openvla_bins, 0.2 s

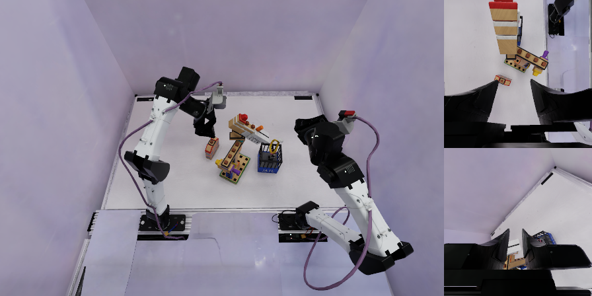R 291 -89 738, 16 -71 69, 67 59 45, 30. L -31 -79 789, 76 38 53, -3 83 -56, 74. Camera 953, -2 -51 -86

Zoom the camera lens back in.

128 128 128 128 128 128 92 128 128 128 128 128 127 231
